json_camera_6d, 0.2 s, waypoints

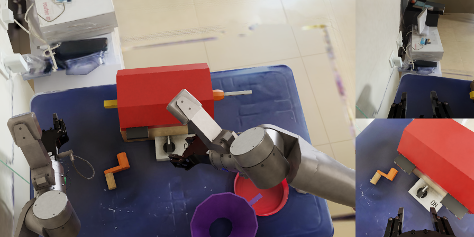R 10 68 889, -49 2 87, 66 -65 39, 47. L -293 9 900, -28 -65 71, 95 -29 11, 41. Camera 988, 0 -36 -93
{"right": {"position": [0.010, 0.068, 0.889], "rotation": [-0.572, -0.764, -0.300, 0.659, -0.645, 0.386], "gripper": 0.047}, "left": {"position": [-0.293, 0.009, 0.900], "rotation": [-0.136, -0.705, -0.696, 0.951, -0.290, 0.108], "gripper": 0.041}}

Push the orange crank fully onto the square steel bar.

{"right": {"position": [-0.021, 0.083, 0.899], "rotation": [-0.538, -0.801, -0.263, 0.712, -0.599, 0.366], "gripper": 0.048}, "left": {"position": [-0.293, 0.010, 0.900], "rotation": [-0.137, -0.706, -0.695, 0.951, -0.290, 0.108], "gripper": 0.042}}
